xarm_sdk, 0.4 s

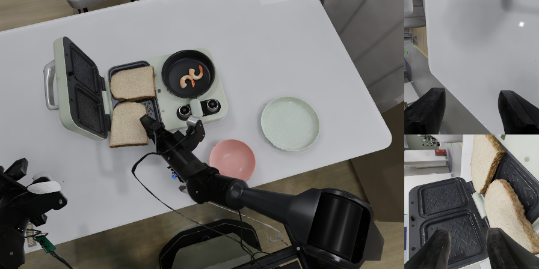R 391 63 154, 85 45 -28, -27 -9 -96, 32. L 326 338 196, 77 11 -63, -63 -6 -77, 48. Camera 146 -15 763, 30 -7 -95, -25 -97 -1
right.set_servo_cartesian([391.4, 63.3, 154.2, -106.4, 2.3, -62.9])
right.set_gripper_position(325)
left.set_servo_cartesian([326.2, 337.6, 195.7, -129.3, 1.2, -83.1])
left.set_gripper_position(495)

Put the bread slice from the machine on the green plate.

right.set_servo_cartesian([371.1, 78.8, 126.4, -115.8, 2.0, -62.8])
right.set_gripper_position(435)
left.set_servo_cartesian([326.1, 337.4, 195.7, -129.3, 1.2, -83.1])
left.set_gripper_position(503)
